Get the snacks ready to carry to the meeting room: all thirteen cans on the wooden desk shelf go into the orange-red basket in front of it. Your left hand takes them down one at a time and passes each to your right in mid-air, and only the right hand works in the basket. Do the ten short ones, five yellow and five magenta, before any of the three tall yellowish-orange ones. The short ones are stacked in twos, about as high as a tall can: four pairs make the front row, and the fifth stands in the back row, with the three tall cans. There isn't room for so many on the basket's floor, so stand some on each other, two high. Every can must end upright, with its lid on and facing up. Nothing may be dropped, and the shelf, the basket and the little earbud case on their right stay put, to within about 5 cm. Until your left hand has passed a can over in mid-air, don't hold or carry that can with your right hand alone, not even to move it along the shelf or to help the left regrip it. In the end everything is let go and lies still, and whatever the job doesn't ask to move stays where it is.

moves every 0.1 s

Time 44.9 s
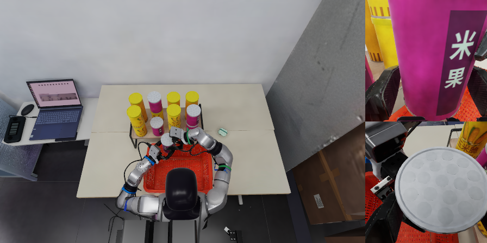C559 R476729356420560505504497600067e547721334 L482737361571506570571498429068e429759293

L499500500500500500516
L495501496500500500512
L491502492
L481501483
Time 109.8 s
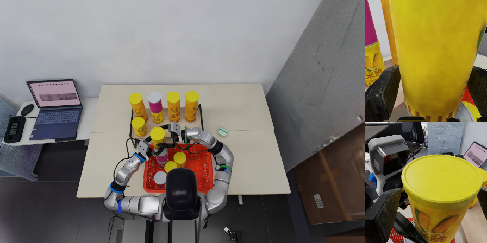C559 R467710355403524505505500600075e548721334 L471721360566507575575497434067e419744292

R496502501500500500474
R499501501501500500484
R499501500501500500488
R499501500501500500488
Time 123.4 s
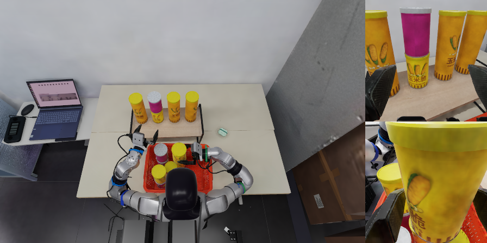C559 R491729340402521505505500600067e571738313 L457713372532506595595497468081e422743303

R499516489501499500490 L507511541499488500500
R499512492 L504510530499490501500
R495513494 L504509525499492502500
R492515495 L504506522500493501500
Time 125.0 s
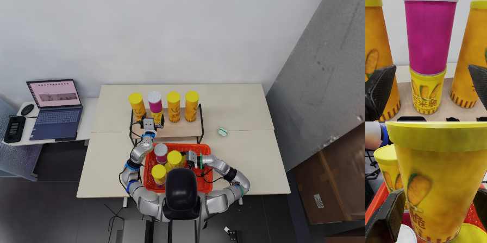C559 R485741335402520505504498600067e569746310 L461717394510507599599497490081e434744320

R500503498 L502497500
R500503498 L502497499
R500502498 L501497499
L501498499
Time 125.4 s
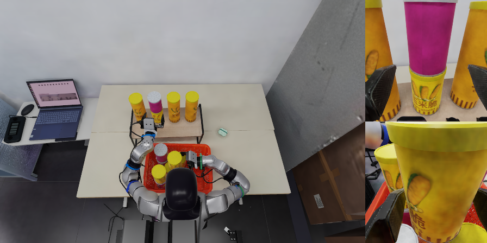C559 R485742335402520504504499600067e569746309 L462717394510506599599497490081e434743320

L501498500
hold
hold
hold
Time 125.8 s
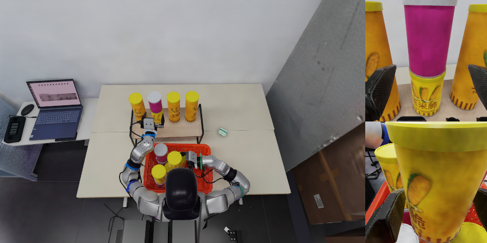C559 R485742335402521504504499600067e569747309 L462716394510506599600497490081e434743320

hold
R497503501 L500501505
R494506501 L501501511500499500500
R489513502 L501501523500497500500
R486519504 L501501533500495500500
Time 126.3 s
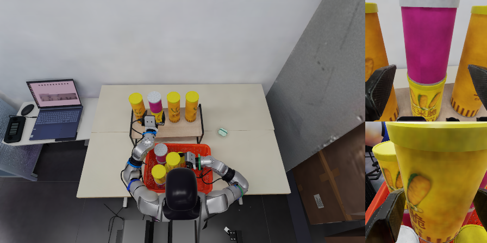C559 R483744334402520503503500600067e568749310 L463716399508505600600497492081e437742322

R487520503 L499502536500494500500
R489520503500500500490 L498504534499494501500
R493515502 L497504525499495501500
R495511501 L498503517499496501500
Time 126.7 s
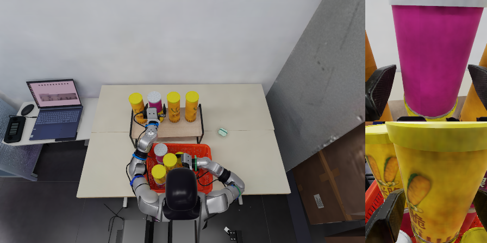C559 R479750335402520504504499600067e565752310 L462716409502505600600497498081e443739327

R499506500501500500514 L499502508500498501473
R499502500501500500510 L500500503501500500473
R499500500501500500507 L501499501501500500483
L500499500501500500488
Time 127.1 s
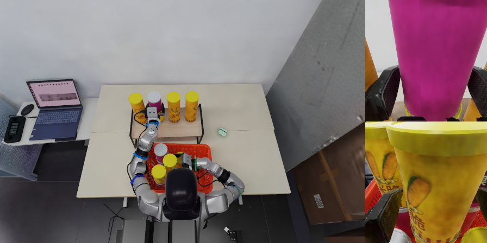C559 R479751335402519504504499600077e565753309 L462717410501505600600497499067e444739328

L500499500500500500488
L501499500500500500488
R504500499 L500495499
R509499499 L500490498
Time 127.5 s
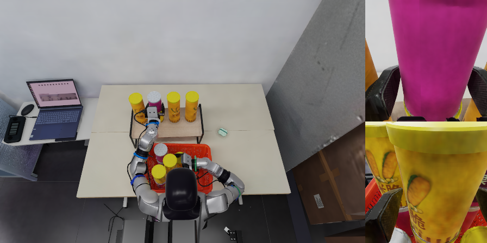C559 R480752335402520504504499600077e565752309 L462717410501505600600498499067e443739328

R520495499 L500488488500504500490
R527490499 L500487479501506500490
R527486500 L501489467501510499490
R523483502 L504494460500512499490
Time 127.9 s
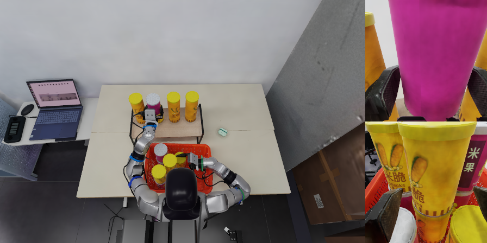C559 R488750335402521504504499600077e570749305 L461714403507506600600499493067e439739325

R516485502 L503495465500511499490
R515482506 L511495465501513499490
R515478510499501500500 L516498464501514499490
R514478512 L516500465500513499490
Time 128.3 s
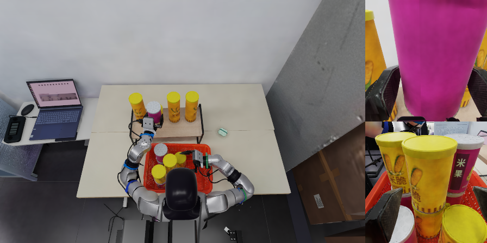C559 R493744337402521504504498600077e573744305 L464714391521506598598499479067e432742319

R513476514 L520500466500514499490
R512473516 L523502467500515499490
R512474516500501500500 L523505470500514499490
R512473517499502499505 L525505471500515499490
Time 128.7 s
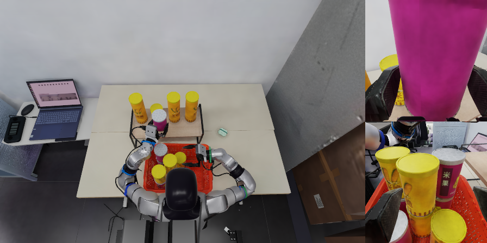C559 R496736341402521504503498600077e574740308 L471715382535506594594498465067e430744315

R512470518499502499505 L527506471500516499490
R512471518 L525506473499515499490
R513470519 L526507473499514499490
R514469520498502500500 L528508474499514499490
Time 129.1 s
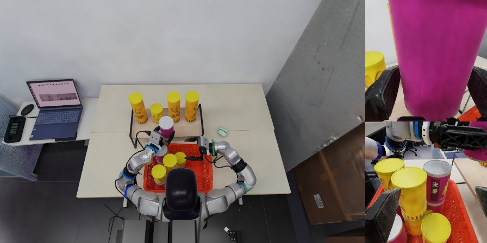C559 R499725346403523503503497600081e573733312 L481717372552505585585498448067e429746313

R513469519498503500500 L527509475499514499490
R510482513498503500500 L517507484499510500490
R509486511498502500500 L514506488499508499490
R508484511 L513505490498507499490e505506501
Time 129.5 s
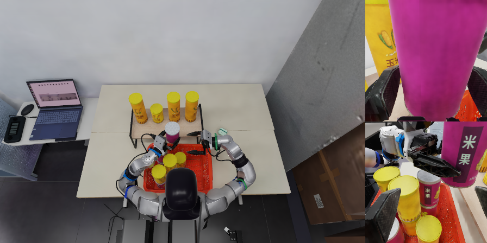C559 R502718350403523504503498600081e572728316 L488719366563505578578498437067e430748313

R508482512 L513506489498506499490
R508486511 L511506491498505500490
R507489509 L508504492499504500490
R506490508 L507506494498504500490
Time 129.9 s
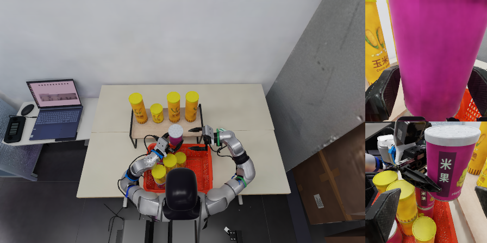C559 R504714353403524504504498600081e571725318 L492720364567505574574499433067e432749313

R505491507 L507505494498504500490
R504491507499502500500 L507505495498504499490
R504490506 L507505495498504499490
R504491506 L506505495498503499490
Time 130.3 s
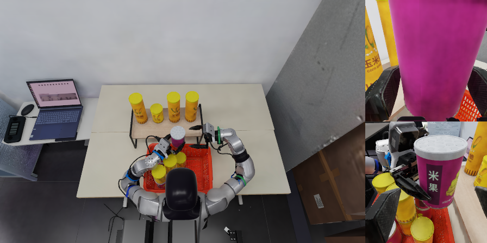C559 R504712355403525505504499600081e570723319 L494720362570505571571498430067e432750313

R504494504 L503504497
R503496503 L501503499
R502497502 L500503500
R502497502 L500503501
R502496502 L499503501
R502496502 L499503501
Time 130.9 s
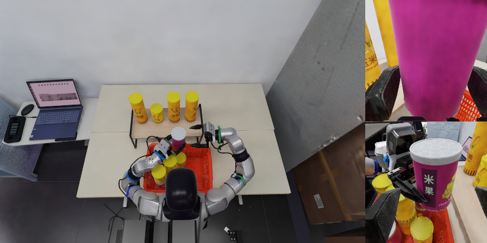C559 R505711355403525505505499600081e569723319 L495721361571506570571498429067e433750313

R502497502 L499502501
R501498501
R501498501
hold
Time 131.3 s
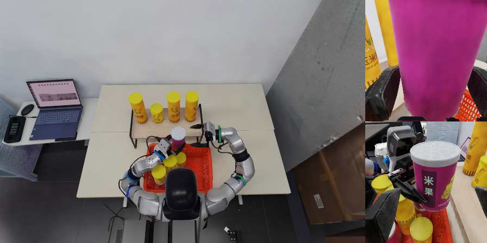C559 R505710356403524505505499600081e569723319 L495721361571506571571497430067e432750313

hold
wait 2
R495500500
R490501501
R478502501
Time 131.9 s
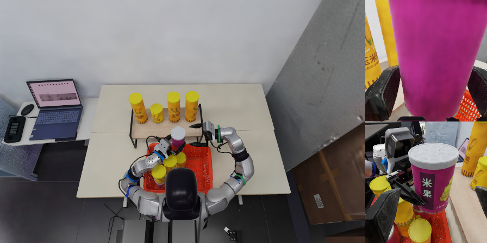C559 R503710357403524507506499600081e568723320 L495721361570506571571497430067e432750313

R468503501
R466504500
R469505501
R477505501
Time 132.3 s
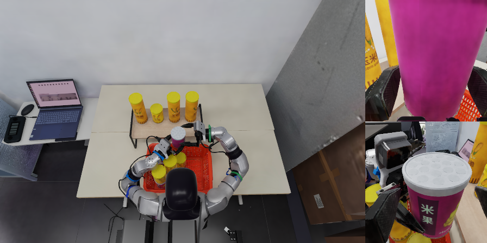C559 R493711357403524506506499600081e564723325 L495721361570506571571497430067e432750313

R483504500
R491503500500499499473
R495502499500499500473
R498502499500499500484
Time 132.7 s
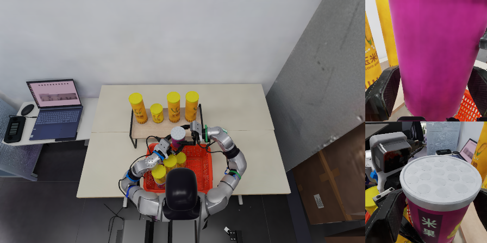C559 R490711357403524505505499600067e562723326 L495721362570506571571497430067e432750313

R498501500500500500488
R498502500500500500488
R498502500500500500488
R499501500 L500500499500500500516
L500500498500500500516
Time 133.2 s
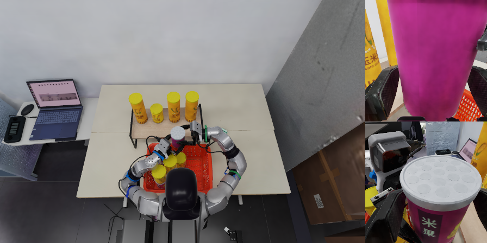C559 R490711357403524506506499600067e562724326 L495721361570506571571496430075e432750313

L496500494500501500512
L491501492
R502501497 L480501485500499501500
R504501496 L472500479
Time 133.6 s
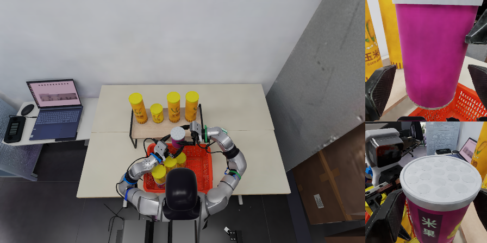C559 R490712357403525506506499600067e562724326 L490722358570507571571496430081e429750308

R504500497 L479499483
R506499496 L475497491501495501500
R508501495 L468499497499491503500
R508501495 L469502500498490503500
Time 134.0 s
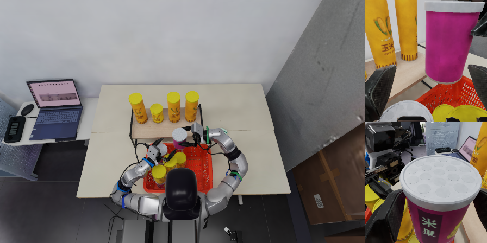C559 R492714356403525506506499600067e564725325 L482722354566508574575496434081e424750300

R509503492 L470502507498489503500
R513507489 L468505515497486503500
R510505491 L474506513497488503500
R508507490 L475508521496486503500e495492497
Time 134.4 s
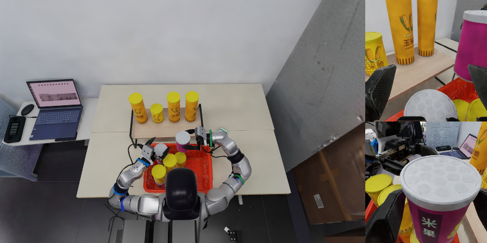C559 R496717354403525506506500600067e568727321 L472722357556511582583497444081e422748296

R508512490501498501490 L476511528495484504500e497492504
R508513491 L479512527495486503500
R505513492 L481513530495485503500
R503516494 L481515532495485503500
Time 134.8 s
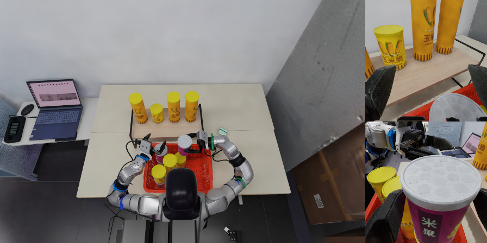C559 R498722351403524505505500600067e570730318 L467725364544515588590497456081e421746298

R503519494502499500490 L482515534495485503500
R502509497 L487514522496489502500
R501507498 L490512519497491502500
R500508498 L491509517497492502500
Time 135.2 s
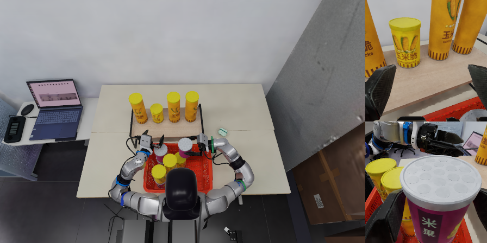C559 R499727350403524505505499600067e571733315 L463728373533520592595496468081e423746302

R499510498 L491508519498492502500
R499508498 L491508516498493503500
R499507499 L492508514498493503500
R500507499 L493505511499494502500
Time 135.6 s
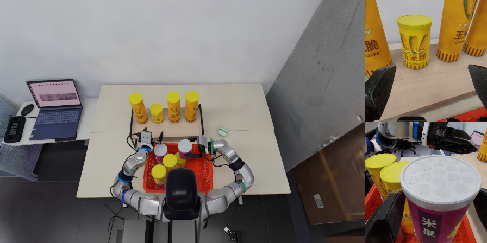C559 R498731349403524504504499600067e572735314 L461730379525522594597496475081e425746306

R499506499 L494505510498495502500
R499505499 L494504509499495502500
R499505498 L494503509499495502500
R500505498 L494504508499496502500
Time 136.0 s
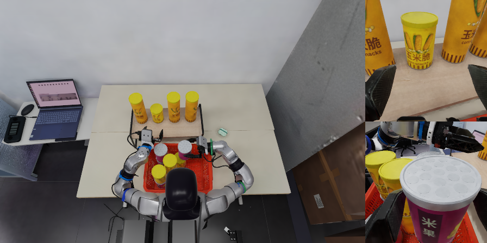C559 R498733349403524504504499600067e572736313 L461732381521524595598496479081e426747308

R500503499 L495502505500497502500
L496501503
L497500501
L497499501
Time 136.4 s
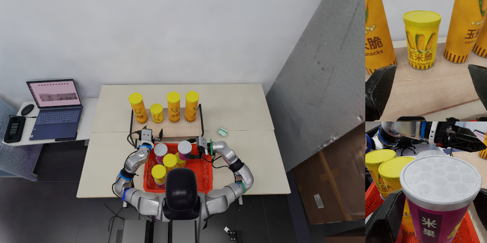C559 R498733349403524504504499600067e572737313 L460732382520524595598496480081e426747308

L497499501
L497499501
L497499501
L498500501
hold
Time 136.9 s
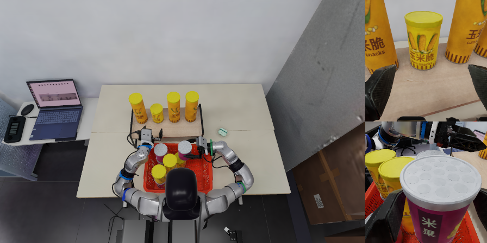C559 R498733349403524504504499600067e572737313 L460732382519524595598497481081e426747309

hold
hold
hold
R498502500 L501500506
R496504500 L501500512500499500500
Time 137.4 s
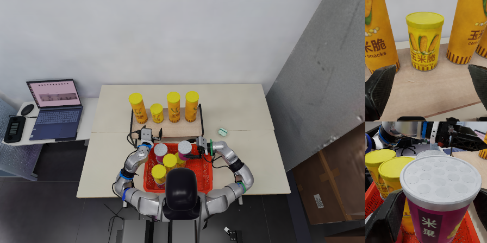C559 R498734349403524504504499600067e571737313 L459732384518524595598498482081e427746310

R492509500 L503500525500497500500
R490514499 L504502534499496500500
R489517499 L505503541499496500500
R489518499500499500490 L503505542499495500500
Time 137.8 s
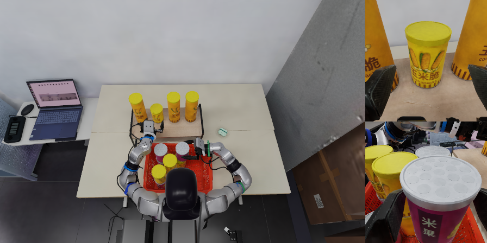C559 R495738349403524504504499600067e570740314 L461731395515524596599497486081e432744317

R492512499 L502505529499497500500
R494510500 L502504525500497501500
R496510501 L503501526500497500500
R496510500 L505499524
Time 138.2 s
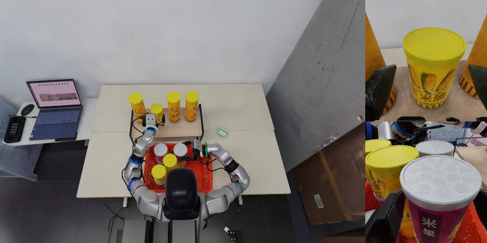C559 R492741349403524503503499600067e569742314 L462732405511525596599498490081e437742323

R497508500 L502500518
R499505500500500500514 L502500509501499500473
R499503500500500500510 L504498504501500500473
R500502500500500500507 L504497501501501500483
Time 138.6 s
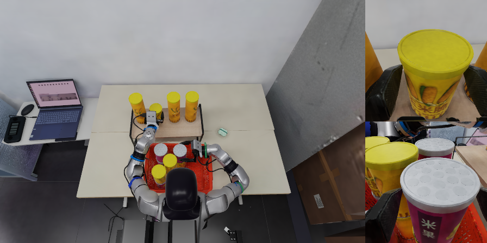C559 R492742349403523504503498600077e568743314 L461733408509525596600498491066e440741325

R500502500 L503496500501501500489
R500502499 L503496500501501500489
R500502499 L503496500501501500489
R504501499 L503492499
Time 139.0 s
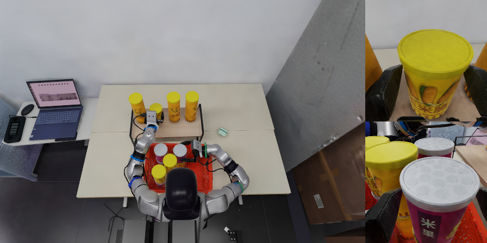C559 R492743349403523504504498600077e569743314 L462733408509525596600498491066e439741325

R509499499 L502487498
R519496499 L502483485501504500490
R526491500 L501481473501507499490
R526489501 L504482462501510499490
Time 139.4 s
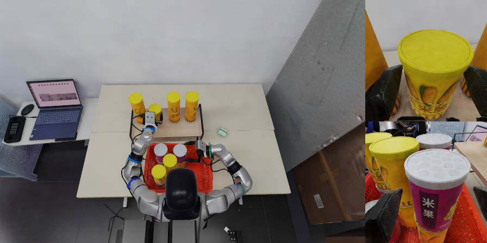C559 R499742349403525504504499600077e571741311 L461728403512525596599500488066e436740323

R521488502 L508485458500512498490
R516490502 L508487463500511498490
R513488507 L516485466500514498490
R511485511 L522483468500516498490
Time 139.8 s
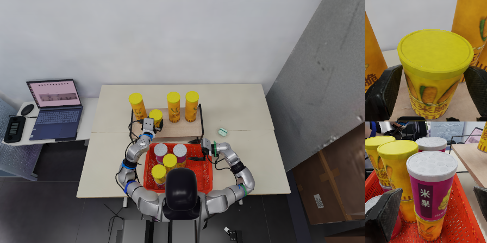C559 R504739350403524503503498600077e573739310 L464724391525525594597499474066e431739319

R508487511 L520486475500514499490
R506485516 L524486478500515499490
R504481521499501501500 L529484480500517499490
R503483521 L528485482499515499490
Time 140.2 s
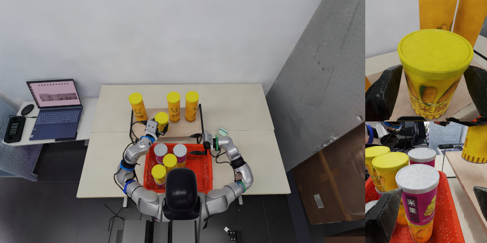C559 R505732356403522503503497600077e571736315 L473718384541524588590500457066e430736319

R503484524498502501504 L529487485498515499490
R502482527 L531488486498516499490
R501480527 L530490488497516499490
R502485524 L525493491497513499490
